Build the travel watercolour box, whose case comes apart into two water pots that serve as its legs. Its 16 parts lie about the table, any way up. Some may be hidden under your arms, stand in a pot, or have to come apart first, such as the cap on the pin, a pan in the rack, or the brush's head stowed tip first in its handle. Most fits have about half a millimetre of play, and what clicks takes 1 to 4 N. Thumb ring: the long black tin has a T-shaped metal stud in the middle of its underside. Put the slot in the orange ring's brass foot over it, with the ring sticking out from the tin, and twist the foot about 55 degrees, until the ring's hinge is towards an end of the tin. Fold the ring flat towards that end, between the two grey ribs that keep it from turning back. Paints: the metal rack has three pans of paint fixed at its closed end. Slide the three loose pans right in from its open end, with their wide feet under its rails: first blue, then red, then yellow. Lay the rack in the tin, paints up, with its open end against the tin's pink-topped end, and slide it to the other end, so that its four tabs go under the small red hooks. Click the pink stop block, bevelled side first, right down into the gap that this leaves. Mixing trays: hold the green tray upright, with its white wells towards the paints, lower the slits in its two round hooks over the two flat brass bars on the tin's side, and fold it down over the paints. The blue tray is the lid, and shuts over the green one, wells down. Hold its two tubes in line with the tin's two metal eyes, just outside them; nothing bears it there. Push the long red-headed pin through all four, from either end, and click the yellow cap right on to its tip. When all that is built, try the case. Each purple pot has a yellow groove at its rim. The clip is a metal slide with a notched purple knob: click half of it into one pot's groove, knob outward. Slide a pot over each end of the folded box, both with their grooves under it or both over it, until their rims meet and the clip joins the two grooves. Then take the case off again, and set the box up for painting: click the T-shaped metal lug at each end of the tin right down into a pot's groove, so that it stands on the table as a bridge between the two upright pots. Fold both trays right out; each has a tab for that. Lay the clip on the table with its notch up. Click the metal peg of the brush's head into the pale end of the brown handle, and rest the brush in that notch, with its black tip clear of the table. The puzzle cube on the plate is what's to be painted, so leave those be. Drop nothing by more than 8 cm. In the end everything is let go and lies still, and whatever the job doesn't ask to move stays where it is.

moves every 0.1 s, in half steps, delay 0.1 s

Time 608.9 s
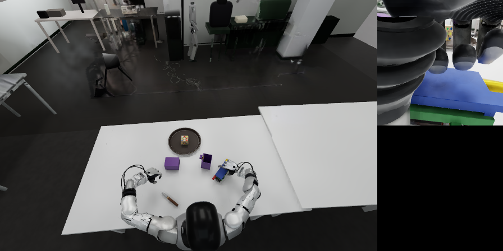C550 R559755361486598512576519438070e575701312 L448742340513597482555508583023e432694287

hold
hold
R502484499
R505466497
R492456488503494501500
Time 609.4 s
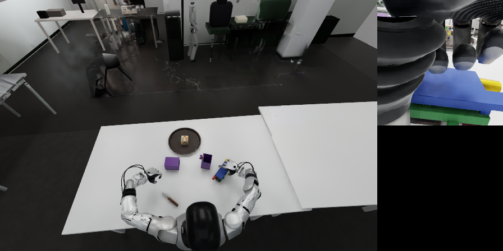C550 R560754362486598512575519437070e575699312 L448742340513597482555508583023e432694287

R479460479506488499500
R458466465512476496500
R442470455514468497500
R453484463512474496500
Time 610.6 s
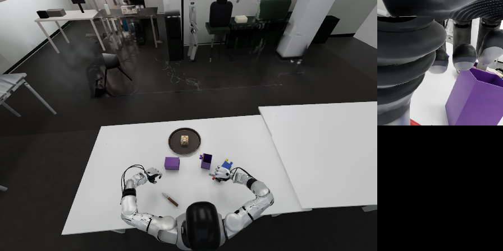C550 R541742346480594527593527474060e583687302 L448742340513597482555507583023e432694287

R446488471520470499479
R446492467520470499500
R438496461521466498500
R447496466518472500500
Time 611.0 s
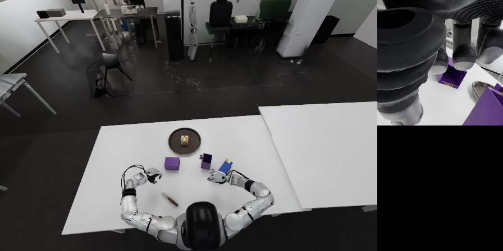C550 R533742340476591533596527493028e583688302 L448742340513597482555507583023e432694287

R445496465518470500500
R438498460521466501500
R446498464518470500500
R445500465521470501500 L508506489505500506507
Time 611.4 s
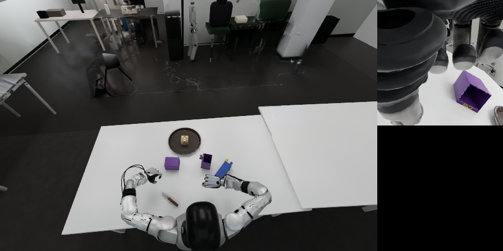C550 R524743334471588537596526512028e581689305 L448742340513597482555507583023e431694287

R436502460522466500500 L516510479511500513507
R447500466519472502500 L517510480510502511505
R448498468521470503500 L529510472515504517500
R438502461523466502500 L531514460521504525500
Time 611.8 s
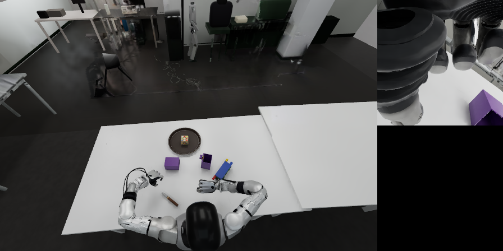C550 R516744329466585540593523529028e578691309 L450743336509599487554506584028e430691282

R446500467519470502500 L530512465518504522500
R446502469519472502500 L539518465522508522500
R439506463521468503500 L538526455524506526500
R447504466518472505500 L531522458519506524500
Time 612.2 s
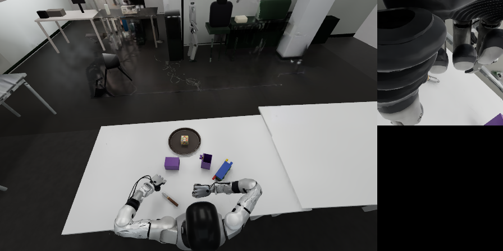C550 R506746323460582542587519546028e573694313 L454746329495600498554504584028e429688275

R448504472520474504500 L529528468520506522500
R438510470521470503500 L523542466520506523500
R444508472520472504500 L520538468518506518500
R446510477520474504500e461528515 L513530485515504513500
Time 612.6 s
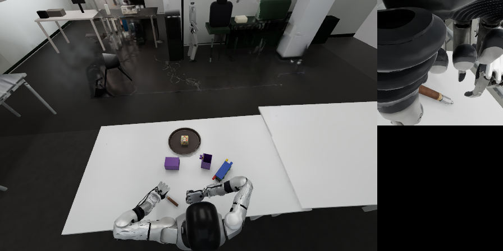C550 R497750317453578542577513562028e565698318 L459753322482598509556503583028e429689273

R439514472520472504500e451532513 L504534494511504508500
R441512471517472503500 L502534495505504506500
R449512483517478503500 L496520496503502505500
R454514485515482504500 L498508496
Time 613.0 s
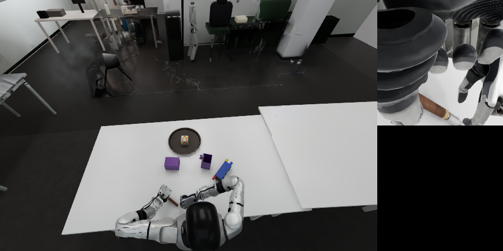C550 R488754313447574541567507574028e556703321 L460758322478596515556500583028e429694274

R456512484513482505500 L502504495
R463508489511484504500 L504504494
R473504491509488505500 L503504492
R477502494504492504500 L503502492
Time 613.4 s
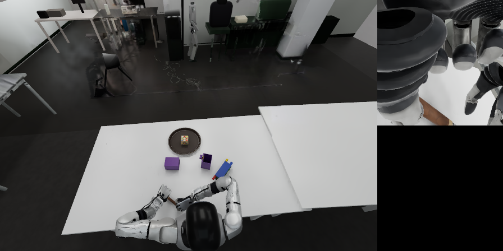C550 R481757311444572541560501580028e549706322 L459758322477596515556500583028e429695274

R479500495504492504500 L504502494
R479500493503492505500 L504500496
R481500494503494505500
R481500494503494505500
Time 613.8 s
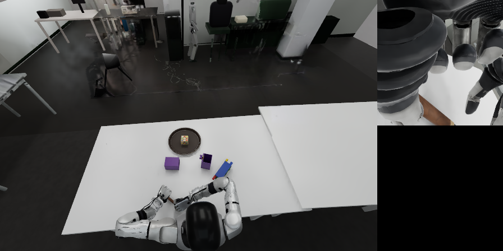C550 R479760311443571541558500581028e546708321 L460759321477596515557500582028e429695274

R479500495503492505500
R483498493503494505500
R488494493502496504500
R492490493502496504500
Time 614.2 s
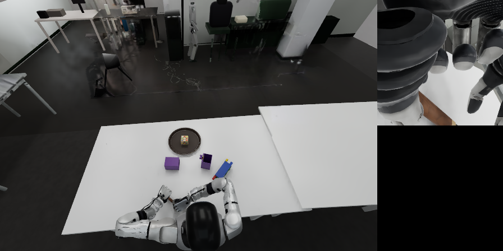C550 R477761311442571541557499582028e544709321 L460759321478596515557500582028e429695274

R492490493500496504500
R492488493500496504500
R492488493501496506500
R494490492500496504500
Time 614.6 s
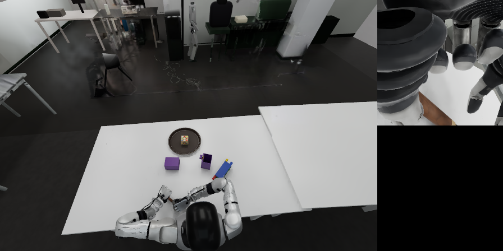C550 R477761311442571541557499582028e544709321 L460759321478596515557500582028e429695274

R495494494
R498496496
hold
hold
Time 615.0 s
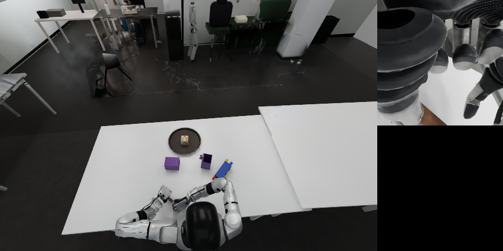C550 R476760310440570540556500583028e544709321 L460759321478596515557501582028e429695274

hold
hold
R496506504 L499510503
R490512507500502500500 L497518504500502500500
R491512509 L496516504
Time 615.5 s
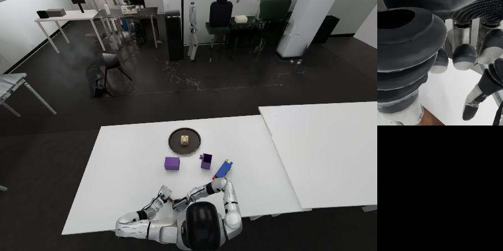C550 R475760310440569540555500583028e544709321 L460759321478596515557501582028e429695274

R493512508 L496514504
R493512508 L497514504
R491514509 L497518504
R495510507 L499512503
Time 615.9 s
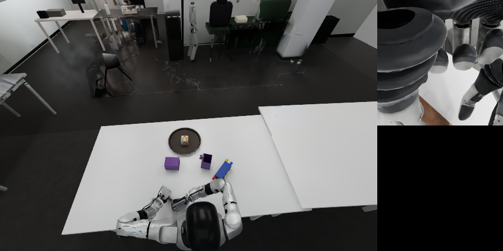C550 R474762311440569540556500583028e542711320 L459762321477596515557501582028e429697275

R495510507 L499512503
R494512505 L497512504
R495512507 L497512504
R498508505 L499508503
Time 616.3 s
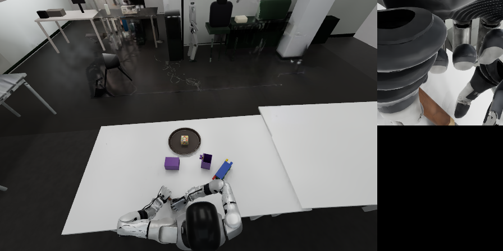C550 R473764312440569540556500583028e541712320 L459764322477596515558501582028e429698276

R500506504 L501504502
R500504500499502498474 L503502501500502500470
R500504500499502498474 L503502501500502500470
R502504499499502498489 L503502501500502500490
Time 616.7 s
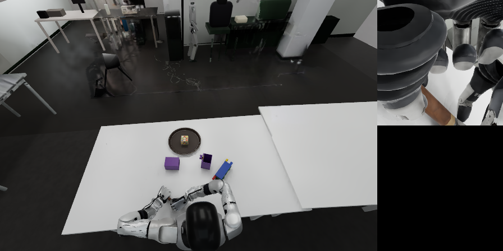C550 R472764313440569540556500583014e540713319 L458765322477596515558501582013e429699276

R502504499499502498489 L503502501499500498490
R501502497499502498489 L503502501499500498490
R502502499
hold
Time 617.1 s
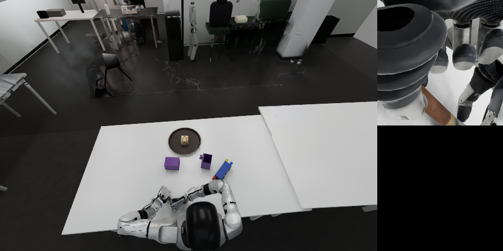C550 R472764313440569541556500583014e540713319 L458765322477596516558501581013e429699276

hold
hold
L501500502
L499500503
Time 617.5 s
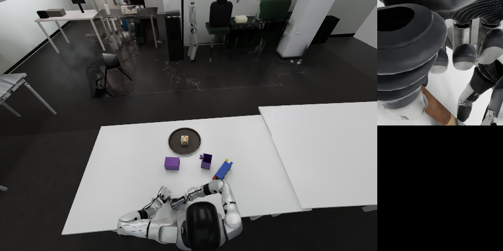C550 R472764313440569541557500582014e540713319 L458765322477596516558501581013e429699276

L496498504
L495498507
L486496512
L478496518
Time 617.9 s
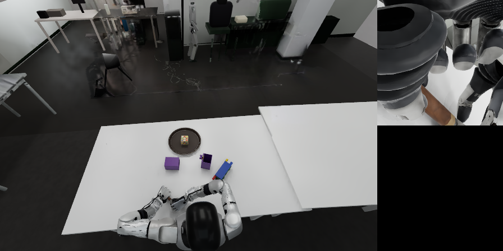C550 R472764313441569541557500582014e540713319 L458765322478596515559501581013e429699276

L474496520
L474496520
L478496515
L483496511
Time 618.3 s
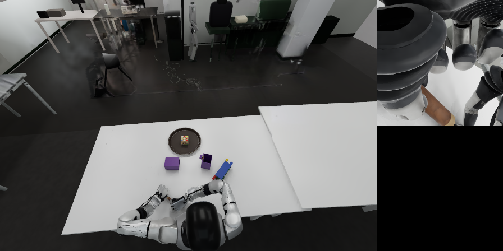C550 R472764313441569541557500582014e540713319 L455765325478596515559501580013e429698276

L485494510
L483494511
L480494514
L482494513
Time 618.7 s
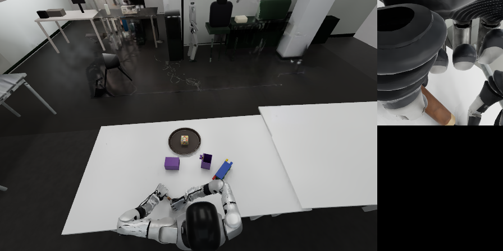C550 R472764313441569541557500582014e540713319 L453765326478596515559501580013e429697277

L487494511
L491494509
L493494508
L495494507
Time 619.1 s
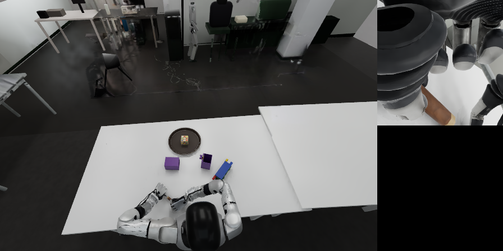C550 R472764313441569541557500582014e540713319 L452765327478596515559501580013e429697277

L495494507
L494496505
L496496504
L497496504
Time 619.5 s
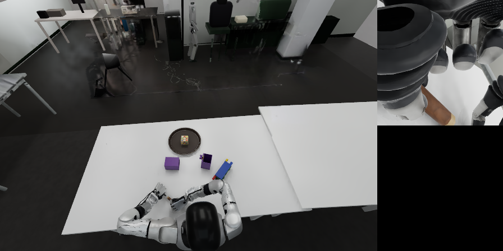C550 R472764313441569541557500582014e540713319 L451765327478596515559501581013e429697277

hold
hold
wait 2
R501480502 L503484501
R504460504501502502490 L504468503499498498490
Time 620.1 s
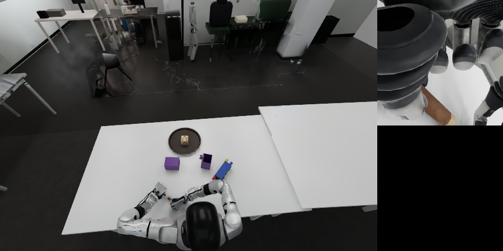C550 R473764313441569541557500582014e541712320 L451764328477596515558501581013e429696277

R513446518499512512490 L512464505490490489490
R517436530497520526490 L520472508485484483490
R524444539499528534490 L526478512480478477490
R527454540499528538490 L527480514478476473490
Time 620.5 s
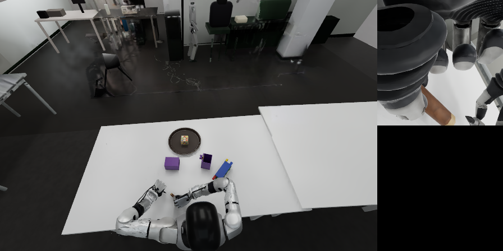C550 R478759317443568545564503577014e548709321 L452758329482598509553502585013e429693276

R528466544502530539490 L528482515477474471490
R530472548502530539490 L526486516477474471490
R532478551503530538490 L524488517475472472490
R535480556503532538490 L525488519475472472490
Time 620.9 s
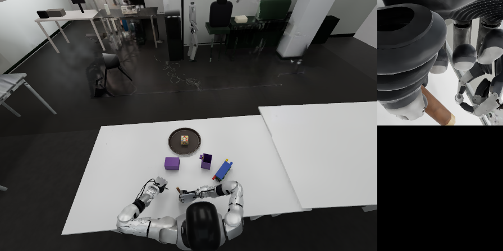C550 R486757324441559555576518562014e558714317 L457755332498600494539506592013e429694279

R535482556505532538490 L525488519477472471490
R534482555506530535490 L523488520478472473490
R527480549505526529490 L523490520478472473490
R522480545505522524490 L522490522478472473490
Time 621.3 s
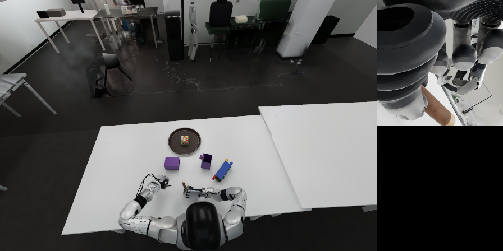C550 R493757331442549565582532548014e563720312 L461753335516597481526515595013e430695283

R512480530505512515490 L521492521478472473490
R505482520504508509490 L522490522478472473490
R499484512505504506490 L522492522478472473490
R496484511505502506490 L520490523478472473490
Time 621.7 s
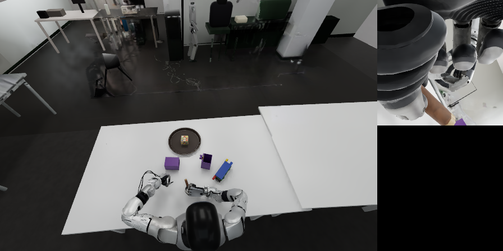C550 R496757334444545569582537543014e564722310 L465752338534589471512526596013e431698287

R495486509503502505490 L520492523478472473490
R497486508503502505490 L520492523480472472490
R496488506 L522492522480472472490
R497490504 L522490522478472473490
